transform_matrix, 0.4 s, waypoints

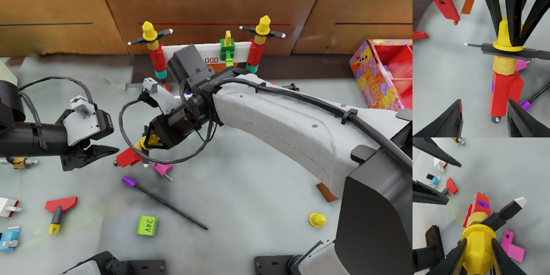R 279 124 129, -13 76 -64, 69 -39 -61, 23. L 277 216 141, 33 -55 -77, -92 -36 -14, 46. Camera 80 6 553, 43 -1 -90, -3 -100 0
right matrix: 0.711 0.691 -0.131 0.279 0.522 -0.394 0.757 0.124 0.471 -0.606 -0.641 0.129; gripper: 0.023
left matrix: 0.202 -0.923 0.329 0.277 -0.753 -0.361 -0.550 0.216 0.626 -0.136 -0.768 0.141; gripper: 0.046

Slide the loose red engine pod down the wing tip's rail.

right matrix: 0.417 0.908 0.039 0.270 0.590 -0.303 0.748 0.097 0.691 -0.289 -0.662 0.143; gripper: 0.000
left matrix: 0.521 -0.811 0.267 0.289 -0.622 -0.575 -0.532 0.216 0.585 0.112 -0.803 0.142
